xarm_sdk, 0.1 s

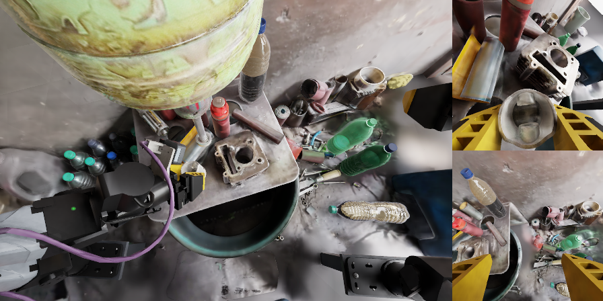R 287 -308 275, 73 30 -61, 25 -95 -17, 77. L 201 97 85, 57 -57 -59, -43 -82 38, 46. Camera 71 -5 542, 38 5 -92, 5 -100 -4
right.set_servo_cartesian([286.7, -308.4, 274.9, -164.1, -50.4, 2.4])
right.set_gripper_position(703)
left.set_servo_cartesian([200.7, 96.7, 85.4, 147.4, -45.4, -3.5])
left.set_gripper_position(424)

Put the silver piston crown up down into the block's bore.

right.set_servo_cartesian([297.8, -262.8, 302.5, -148.5, -65.7, -4.3])
right.set_gripper_position(696)
left.set_servo_cartesian([218.7, 97.7, 116.7, 128.4, -39.0, 9.4])
left.set_gripper_position(0)
